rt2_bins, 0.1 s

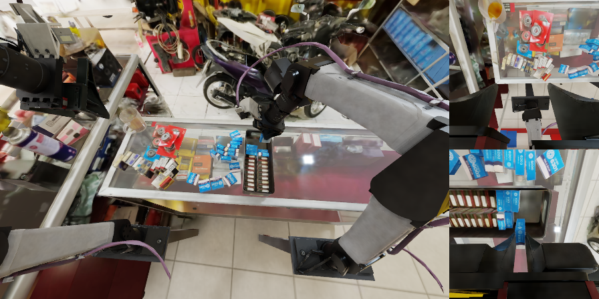R 358 -115 108, -1 36 -93, 100 -4 -2, 15. L 274 353 300, 47 -2 -88, -1 -100 1, 87. Camera 53 5 550, 47 5 -88, 6 -100 -2

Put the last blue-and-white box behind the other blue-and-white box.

0 128 128 118 128 128 128 255 128 128 128 128 128 128 0
